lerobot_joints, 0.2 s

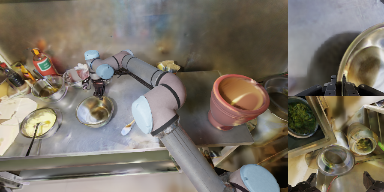R joints 45 -127 110 -95 -70 -42, 375 -286 487, 50 -1 -87, -2 100 -3, 87. L joints 149 -26 37 -94 -82 -38, 282 1036 61, -17 -3 -98, -98 -13 17, 13. Camera -225 551 866, 59 22 -78, 33 -94 -2
{"right_j1.pos": 45.1, "right_j2.pos": -127.1, "right_j3.pos": 110.4, "right_j4.pos": -95.4, "right_j5.pos": -70.1, "right_j6.pos": -41.6, "right_grip.pos": 100, "left_j1.pos": 149.2, "left_j2.pos": -25.7, "left_j3.pos": 36.7, "left_j4.pos": -94.3, "left_j5.pos": -82.5, "left_j6.pos": -38.3, "left_grip.pos": 14}

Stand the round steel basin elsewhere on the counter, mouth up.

{"right_j1.pos": 45.1, "right_j2.pos": -127.1, "right_j3.pos": 110.4, "right_j4.pos": -95.4, "right_j5.pos": -70.1, "right_j6.pos": -41.6, "right_grip.pos": 100, "left_j1.pos": 149.2, "left_j2.pos": -25.7, "left_j3.pos": 36.4, "left_j4.pos": -94.1, "left_j5.pos": -82.5, "left_j6.pos": -38.3, "left_grip.pos": 0}
